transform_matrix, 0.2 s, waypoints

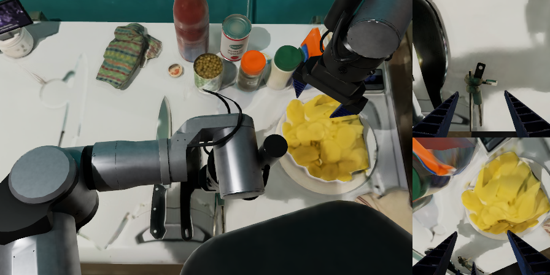R 345 -293 142, -1 0 -100, -79 -61 1, 82. L 243 -55 42, 2 0 -100, -28 -96 -1, 75. Camera 153 19 788, 28 -9 -96, -30 -96 0
right matrix: 0.612 -0.790 -0.007 0.345 -0.790 -0.613 0.000 -0.293 -0.004 0.006 -1.000 0.142; gripper: 0.082
left matrix: 0.959 -0.281 0.021 0.243 -0.281 -0.960 0.000 -0.055 0.020 -0.006 -1.000 0.042; gripper: 0.075

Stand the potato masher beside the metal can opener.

right matrix: 0.612 -0.791 -0.007 0.345 -0.791 -0.612 -0.001 -0.293 -0.004 0.006 -1.000 0.142
left matrix: 0.955 -0.295 -0.006 0.255 -0.295 -0.955 0.022 -0.022 -0.012 -0.019 -1.000 0.075
